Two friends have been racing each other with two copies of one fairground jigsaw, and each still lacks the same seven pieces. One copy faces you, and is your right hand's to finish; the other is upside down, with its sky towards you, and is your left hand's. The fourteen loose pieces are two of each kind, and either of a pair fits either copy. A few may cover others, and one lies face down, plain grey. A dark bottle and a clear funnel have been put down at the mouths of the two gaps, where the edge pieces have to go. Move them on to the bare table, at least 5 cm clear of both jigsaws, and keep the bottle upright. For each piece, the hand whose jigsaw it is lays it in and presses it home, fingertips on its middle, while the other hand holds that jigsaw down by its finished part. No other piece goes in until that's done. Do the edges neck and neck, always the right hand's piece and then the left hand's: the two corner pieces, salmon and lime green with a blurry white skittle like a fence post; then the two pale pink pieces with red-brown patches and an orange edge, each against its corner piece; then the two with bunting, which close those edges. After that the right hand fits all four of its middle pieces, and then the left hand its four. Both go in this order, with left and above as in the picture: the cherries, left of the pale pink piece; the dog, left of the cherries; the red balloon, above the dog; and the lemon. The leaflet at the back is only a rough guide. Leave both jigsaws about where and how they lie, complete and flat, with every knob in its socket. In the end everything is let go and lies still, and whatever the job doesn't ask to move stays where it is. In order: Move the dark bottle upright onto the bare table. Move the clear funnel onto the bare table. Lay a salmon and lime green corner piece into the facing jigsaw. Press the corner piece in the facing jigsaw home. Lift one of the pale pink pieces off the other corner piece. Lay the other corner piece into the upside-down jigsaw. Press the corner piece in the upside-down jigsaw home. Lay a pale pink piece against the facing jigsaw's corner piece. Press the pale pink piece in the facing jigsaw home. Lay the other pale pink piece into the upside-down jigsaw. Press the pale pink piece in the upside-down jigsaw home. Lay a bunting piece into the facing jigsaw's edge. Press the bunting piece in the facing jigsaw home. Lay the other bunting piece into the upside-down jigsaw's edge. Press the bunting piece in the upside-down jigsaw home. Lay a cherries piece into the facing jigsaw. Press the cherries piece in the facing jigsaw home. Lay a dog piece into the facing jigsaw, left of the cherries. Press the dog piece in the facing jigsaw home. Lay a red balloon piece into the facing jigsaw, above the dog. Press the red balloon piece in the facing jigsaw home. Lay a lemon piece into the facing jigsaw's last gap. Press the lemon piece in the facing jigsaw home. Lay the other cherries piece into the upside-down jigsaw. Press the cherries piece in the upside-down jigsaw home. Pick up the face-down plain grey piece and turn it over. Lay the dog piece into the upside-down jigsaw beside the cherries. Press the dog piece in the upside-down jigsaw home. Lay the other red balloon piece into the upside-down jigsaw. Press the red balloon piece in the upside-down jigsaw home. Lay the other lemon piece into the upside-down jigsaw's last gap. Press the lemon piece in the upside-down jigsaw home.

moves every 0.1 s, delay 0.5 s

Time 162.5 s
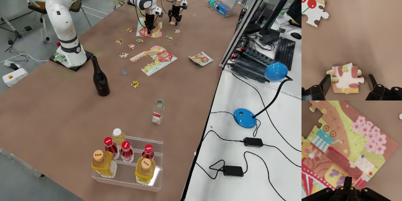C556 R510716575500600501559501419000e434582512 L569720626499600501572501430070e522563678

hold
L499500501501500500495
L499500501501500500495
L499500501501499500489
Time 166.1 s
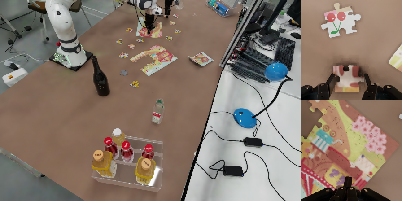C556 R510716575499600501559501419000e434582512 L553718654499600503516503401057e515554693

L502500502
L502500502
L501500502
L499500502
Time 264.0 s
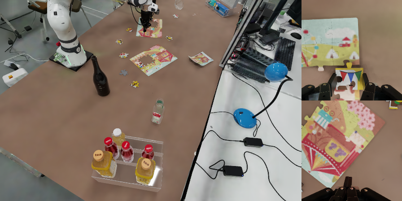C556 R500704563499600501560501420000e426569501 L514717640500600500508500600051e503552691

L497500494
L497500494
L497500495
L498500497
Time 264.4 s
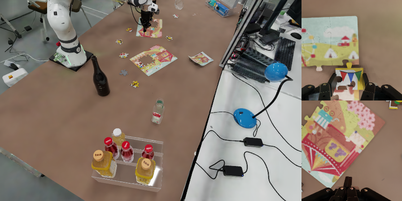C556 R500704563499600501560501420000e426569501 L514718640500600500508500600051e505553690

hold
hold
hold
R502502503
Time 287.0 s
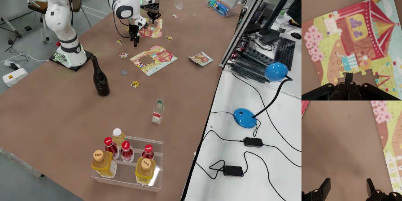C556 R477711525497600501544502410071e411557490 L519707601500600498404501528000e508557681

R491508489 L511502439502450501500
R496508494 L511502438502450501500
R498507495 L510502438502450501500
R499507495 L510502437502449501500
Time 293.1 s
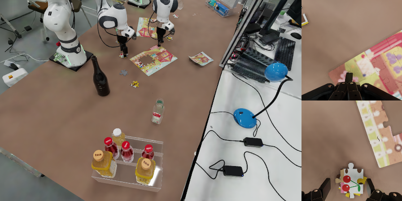C556 R460717503500600501539501408071e405554485 L531716532500600501520501402000e507601639

R501505499
R500504500
R500503500
hold
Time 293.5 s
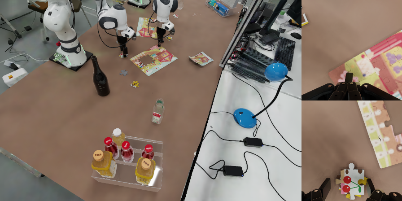C556 R460718503500600501539501408071e407554485 L531716532500600501520501402000e507601640

hold
hold
hold
R500500501499500501495
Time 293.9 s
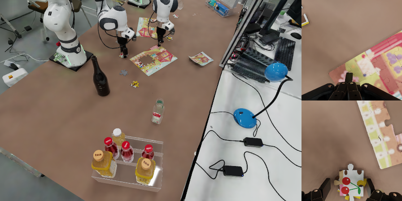C556 R460720503500600501539501408071e408555485 L531716532500600501520501402000e507601640

R500500500499500501495
hold
hold
R499500499500500501495
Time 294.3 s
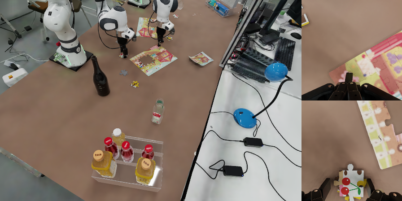C556 R460720503500600501539501408071e409555485 L531716532500600501520501402000e507601640

R499500499500500501495
hold
hold
R499500500500500500496
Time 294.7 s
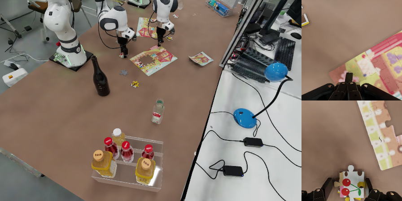C556 R461720503500600501539501408065e409555485 L531716532500600501520501402000e507601640

R500500500
R500500500500500500488
R499500500500500500492
R499500500500500500492
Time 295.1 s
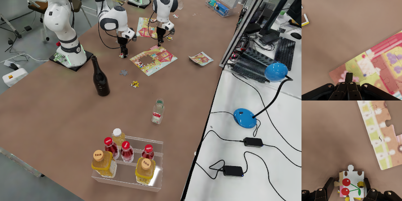C556 R460720503500600501539501408060e409555485 L531716532500600501520501402000e507601640

R499500500500500500493
hold
hold
hold
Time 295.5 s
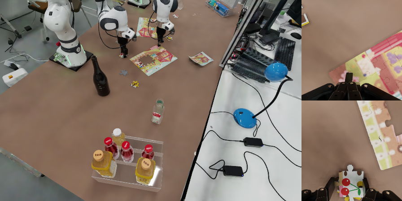C556 R460720503499600501539501408056e409555485 L531716532500600501520501402000e507601640

hold
R499497500500500500460 L500502500
R499495500 L501504500
R499490500 L501506500
R499484500 L501507500
R512475496500496500490 L501507499
R525467492500492499490 L501507498
R547469486500487499490 L501507497
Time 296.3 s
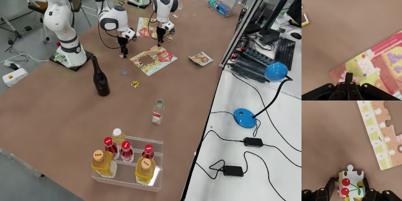C556 R460720503499600501539501408056e409555485 L531716533499600501520501402000e507601640

R563474482501483499490 L501507497
R574485480501481499490 L501507497
R579495478501480500490 L501507496
R573508480501482501490 L501507496
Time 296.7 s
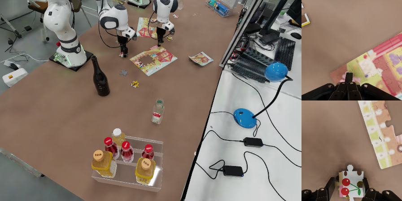C556 R461718503498600500540501408056e407554485 L531717533499600502520502402000e507601640

R566518483500484501490 L501507496
R546524489500488501490 L502508496
R529526494500492501490 L502508496
R515523498500495501490 L501507497
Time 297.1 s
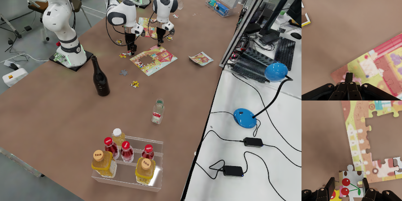C556 R478709498500600500554500416056e406554483 L530717534499600502520502402000e507601640

R509518499500496500490 L501505497
R508513499500497499490 L501505498
R508509498 L500506498
R509508498500498498490 L500508499
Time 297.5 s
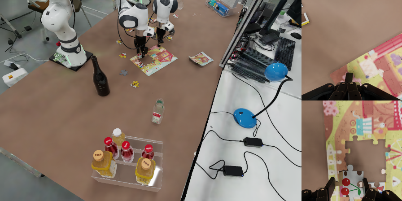C556 R495711493500600501564501423056e417559480 L531718533499600502520502402000e507601640

R508507497500498498490 L500510500
R508506497500498498490 L500511500
R508506498500498497490 L500513501
R508505498500498497490 L500513501
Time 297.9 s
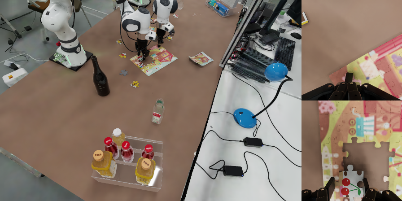C556 R496717494497600501566503425056e423562480 L531719534499600502520502402000e507602639

R508505498499497497490 L500513501
R507504498499497498490 L500513501
R507503498500498498490 L500513501
R507503499 L500513501
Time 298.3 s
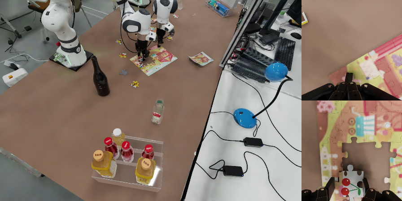C556 R496718494497600501565503424056e424563480 L531719533499600502520502402000e507602639

R507503499 L500513501
R506503499 L500513501
R504502499 L500513501
R502501499 L500513501
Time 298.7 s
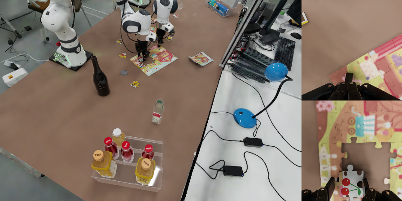C556 R496718493497600501566503425056e424563480 L531719533499600501520502402000e507602639

L500513501
L500513501
L500513501
L500513501
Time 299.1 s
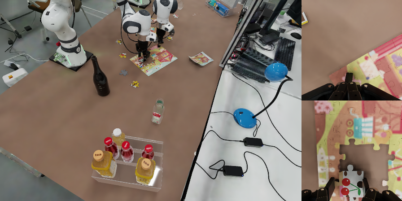C556 R497719493498600501566502425056e425564479 L531719533499600501520502402000e507602639

R500499501499500500514 L500513501
L500513501
L500513501
R499499500500501500496 L500513501
R499499500500501500488 L500513501
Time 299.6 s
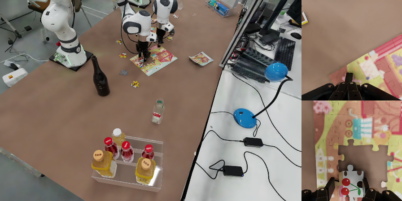C556 R498719493499600501567502426056e425564479 L531719533499600501520502402000e507602639

R499499500500501500488 L500513501
L500513501
L500513501
L500513501
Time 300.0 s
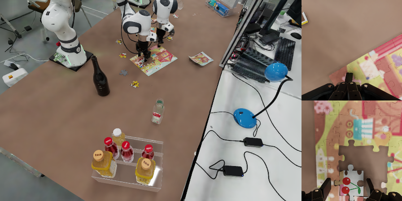C556 R498719493499600501568501427069e425564480 L531719533499600501520502402000e507602639

L500513501
R499496500500500500505 L500513501
R499493500500500500505 L500513501
R500490498500500500460 L500513501
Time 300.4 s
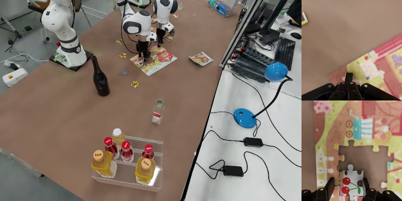C556 R498719493499600501567501426057e425564480 L531719533499600501520502402000e507602639

R501489497500500500460 L500513501
R499491497500500500460 L500513501
R497494497500500501460 L500513501
R496498497500500501460 L500513501
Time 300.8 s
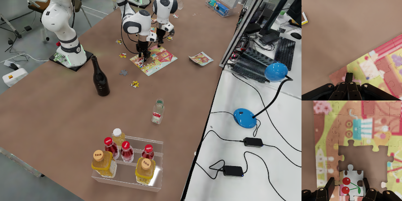C556 R498719493499600501567501426061e425564480 L531719533499600501520502402000e507602639

R495500497500500502466 L500513501
R495501497500500502475 L500513501
R495502497500500502485 L500513501
R495503497500500502494 L500513501
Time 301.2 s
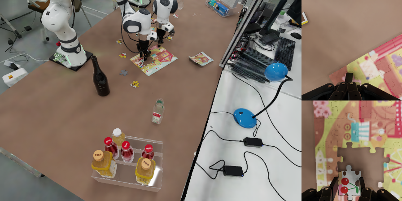C556 R499717493501600500567500426034e424563480 L531719533499600501520502402000e507602639

R495504497 L500513501
R495505497 L500513501
R495506497 L500513501
R495506498 L500513501
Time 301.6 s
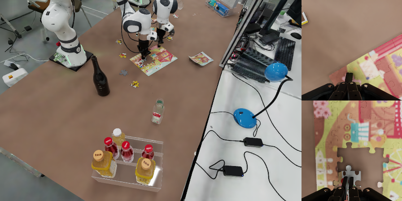C556 R499717493501600500567500426003e424563480 L531719533499600501520502402000e507602639

R495506498 L500513501
R495506498 L500513501
R495506498 L500513501
R495508498 L500513501
R494509497 L500513501
R494510497 L500513501
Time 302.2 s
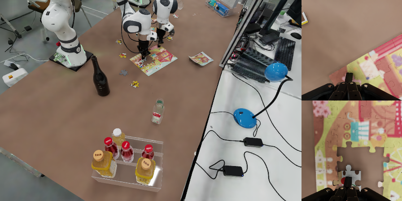C556 R499718493500600500567500426000e424563480 L531719533499600501520502402000e507602639

R494510498 L500513501
R494509498 L500513501
R494509498 L500513501
R494509498 L500513501
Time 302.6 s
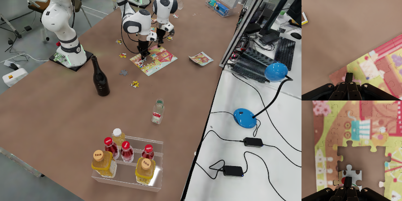C556 R498719493499600500567501426000e425563480 L531719533499600501520502402000e507602639

R494509498 L500513501
R494509498 L500513501
R494509498 L500513501
R494509498 L500513501
R494509498 L500513501
R497502499 L500513501
R500495500 L500513501
R500490500 L500513501
R500486500500501501500 L500513501
R497478492500508501540 L500513501
R494470484500515501540 L500513501
R489471465500525501540 L500513501
R483474448501532501540 L500513501
R477482435502537502540 L500513501
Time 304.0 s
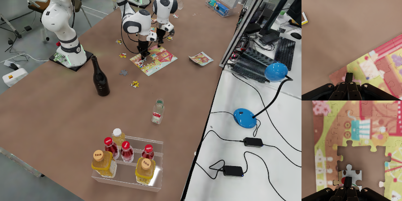C556 R499718493500600500567500426000e424563480 L531719533499600501520502402000e507602639

R474488430502539502540 L500513501
R474493431502540502535 L500513501
R475495433502541501526 L500513501
R477497436502541501517 L500513501
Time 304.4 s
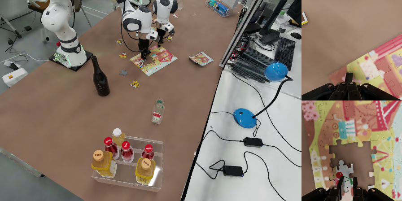C556 R500712487501600499554499416024e420561479 L531719533499600501520502402000e507602639

R479498436502541500507 L500513501
R480501437502540500500 L500513501
R481504438503539500500 L500513501
R485513450503534500500 L500513501
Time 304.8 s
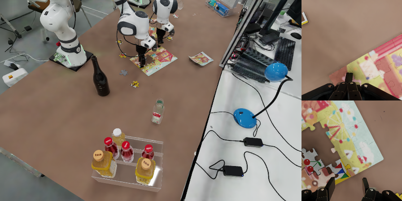C556 R495709464501600499517499402060e415558474 L531719533499600501520502402000e507602639

R490522461503529500500 L500513501
R497525479502519500500 L500513501
R503526491501511500500 L500513501
R505523499501505500500 L500513501
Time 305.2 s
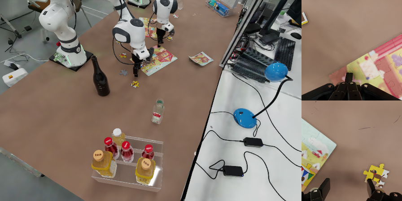C556 R490708442500600498476499403072e414557470 L531719533499600501520502402000e507602639

R506519501501503499500 L500513501
R506515502 L500513501
R506512502 L500513501
R505508502 L500513501
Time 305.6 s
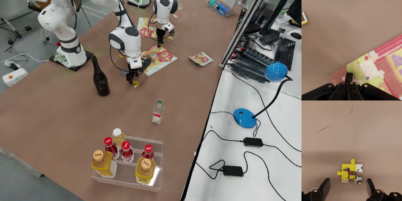C556 R485712430500600500451499413072e416559466 L531719533499600501520502402000e507602639

R505506502 L500513501
R505505502 L500513501
R505505502 L500513501
R504505502 L500513501
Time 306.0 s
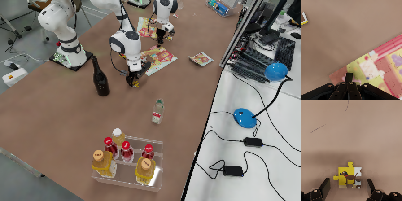C556 R485717430500600499449499414072e419561465 L531719533499600501520502402000e507602639

R503505502 L500513501
R502503500 L500513501
R501502499 L500513501
R500500498 L500513501
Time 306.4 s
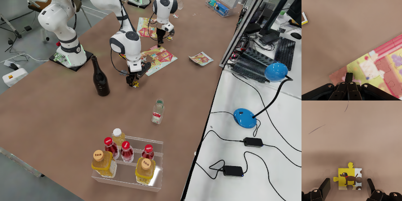C556 R485717430500600499448499415072e420562465 L531719533499600501520502402000e507602639

L500513501
L500513501
L500513501
L500513501
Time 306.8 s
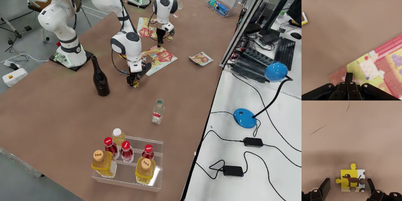C556 R486718431500600500447500415072e421562464 L531719533499600501520502402000e507602639

L500513501
L500513501
R499500500 L500513501
R499502500 L500513501
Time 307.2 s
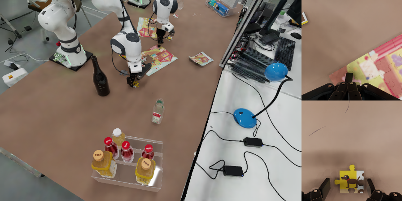C556 R486719430500600500448501415072e421563464 L531719533499600501520502402000e507602639

R499503500 L500513501
R499505500 L500513501
R499506500 L500513501
R499507500 L500513501
R499507499 L500513501
R499506499 L500513501
R499504499 L500513501
R500503499 L500513501
R500502499 L500513501
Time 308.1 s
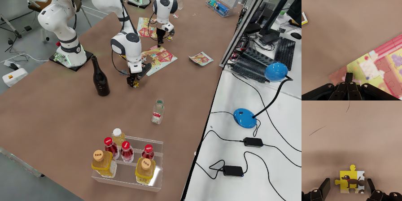C556 R486719430501600500448501415072e422563464 L531719533499600501520502402000e507602639

R500502500 L500513501
R500502500 L500513501
L500513501
L500513501
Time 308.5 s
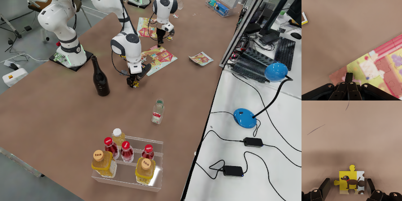C556 R486720430500600500448501415072e422563464 L531719533499600501520502402000e507602639

L500513501
L500513501
L500513501
R501500500501500500496 L500513501
L500513501
L500513501
L500513501
R499500500500500501495 L500513501
R499500501500500501495 L500513501
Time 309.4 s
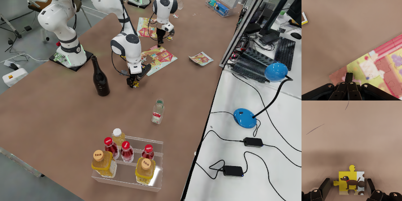C556 R486721430500600500448501415072e423564463 L531719533499600501520501402000e507602639

R499500501500500501495 L500513501
L500513501
R499500501500500501495 L500513501
R499500501500500501495 L500513501
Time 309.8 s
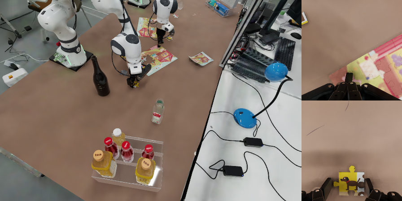C556 R486721430501600501448501415068e423564463 L531719533499600501520501402000e507602639

R499500501500500501488 L500513501
R497501500500500501493 L500513501
R497501500500500501493 L500513501
R497501499500500501493 L500513501
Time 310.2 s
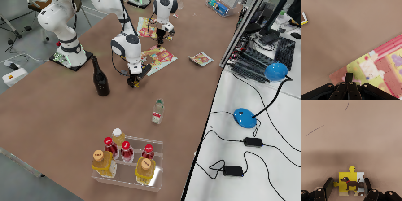C556 R486721430501600501448501415062e423564463 L531719533499600501520501402000e507602639

R497501499 L500513501
R498501499 L500513501
R498501499 L500513501
R498501499 L500513501
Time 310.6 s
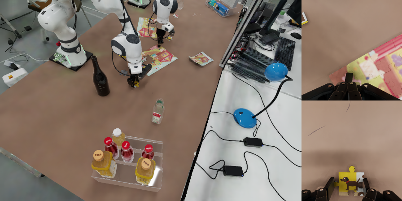C556 R487720430501600501448501415057e423564463 L531719533499600501520501402000e507602639

R498501500 L500513501
L500513501
L500513501
L500513501
R498499500500500500460 L500513501
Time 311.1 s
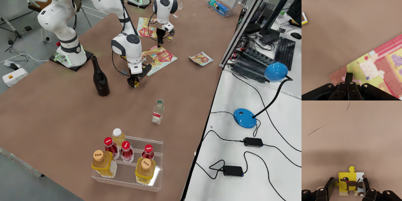C556 R487720430500600501448501415057e423564463 L531719533499600501520501402000e507602639

R498496500 L500513501
R498492500 L500513501
R498487500 L500513501
R501476506499502500490 L500513501
R505465512499503499490 L500513501
R513460532499505498490 L500513501
R519459550500506497490 L500513501
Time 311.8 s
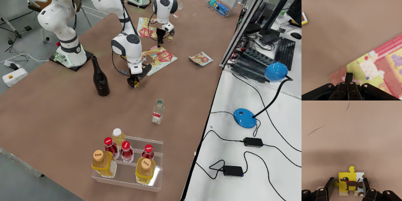C556 R487720430500600501448501415057e423564463 L531719533499600501520501402000e507602639

R521467565500507497490 L500513501
R521476572500508498490 L500513501
R520484574500509498490 L500513501
R521488573500509498490 L500513501
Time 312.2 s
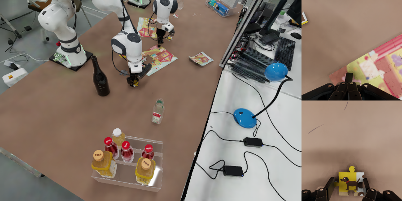C556 R486718431498600501446500416057e421562465 L531719533499600501520501402000e507602639

R522490572500509498490 L500513501
R524490571500509498490 L500513501
R527491570500509498490 L500513501
R528492570500508498490 L500513501
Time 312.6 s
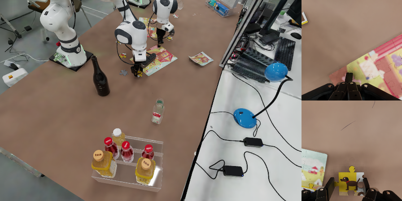C556 R493711449498600501441500419057e417559472 L531719533499600501520501402000e507602639

R529497569500508498490 L500513501
R530501568500508498490 L500513501
R527509558501508499490 L500513501
R524516548501507499490 L500513501
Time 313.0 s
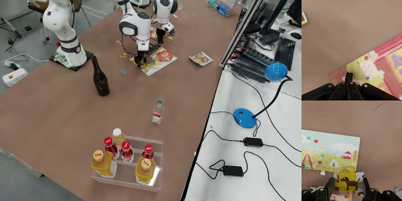C556 R498710471499600500434499425057e418559478 L531719533499600501520501402000e507602639

R518518529501505499490 L500513501
R514517516501503499490 L500513501
R512512509 L500513501
R512508507501501497490 L500513501
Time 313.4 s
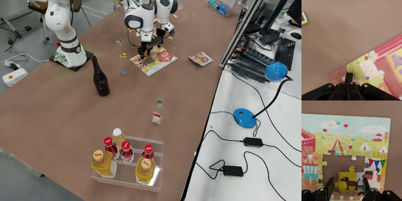C556 R504710491500600500429500430057e420561484 L531719533499600501520501402000e507602639

R512505507501501496490 L500513501
R511503507501501496490 L500513501
R511502507501501496490 L500513501
R511501507501501496490 L500513501
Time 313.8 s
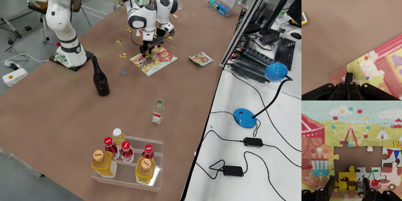C556 R506716499498600500426498433057e426565488 L531719533499600501520501402000e507602639

R511499508502501496490 L500513501
R511499508502500496490 L500513501
R510498508502500496490 L500513501
R510498508502500497490 L500513501
